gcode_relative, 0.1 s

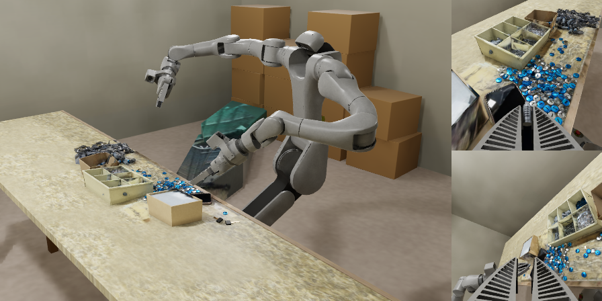R 532 -306 278, 36 89 -30, 30 -41 -86, 23. L 503 104 78, 57 -51 -65, -67 -74 0, 14. Camera 961 1686 797, -32 -88 -34, -94 34 0

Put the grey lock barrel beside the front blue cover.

T1 G91 G1 X0.0 Y0.0 Z0.0 A0.0 B0.0 C0.0 S23.9
T2 G91 G1 X-5.2 Y5.3 Z-5.2 A0.0 B0.7 C-0.7 S9.4
